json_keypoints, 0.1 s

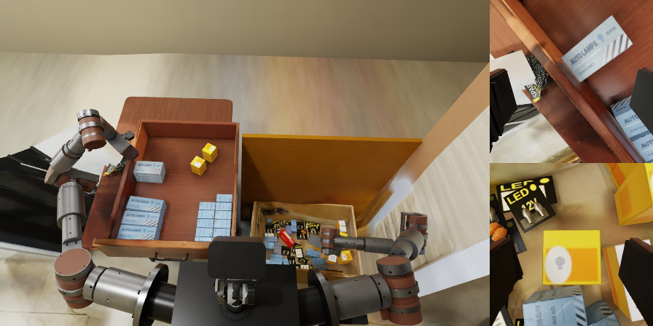R 324 -398 -276, 44 -19 -88, -40 -92 0, 63. L 479 423 226, 30 -1 -95, -62 -76 -18, 72. Camera -147 -5 1121, 54 0 -84, 2 -100 2
{"right": {"points": [272.0, -375.2, -170.8, 340.9, -359.8, -276.2, 307.9, -435.6, -276.5]}, "left": {"points": [443.2, 424.6, 340.5, 450.2, 388.3, 217.4, 507.4, 458.3, 234.4]}}

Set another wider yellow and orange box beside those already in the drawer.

{"right": {"points": [272.9, -375.4, -182.5, 341.2, -359.6, -288.3, 308.3, -435.9, -288.3]}, "left": {"points": [443.2, 424.6, 340.7, 450.5, 388.5, 217.7, 507.2, 458.0, 234.5]}}
